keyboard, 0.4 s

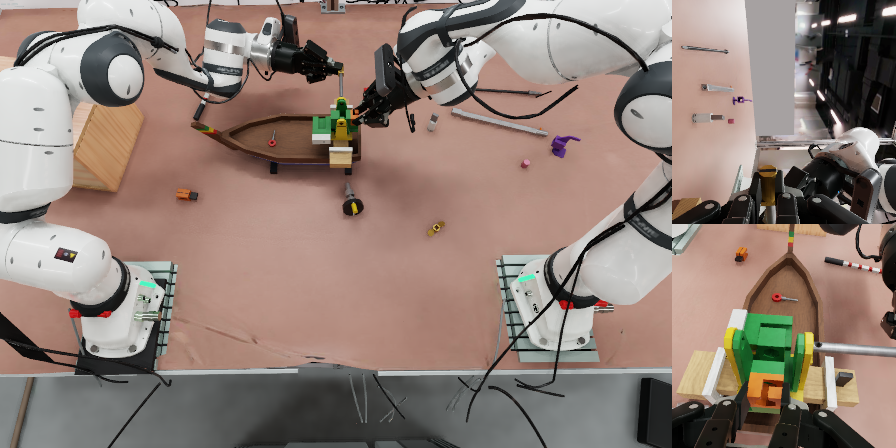R 53 856 638, -71 71 -1, -1 1 100, 29. L 3 838 775, 97 0 -25, 0 -100 1, 15. Camera 1027, 0 93 37, 100 0 0

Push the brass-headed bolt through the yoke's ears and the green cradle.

R> x29 L> s13 x15
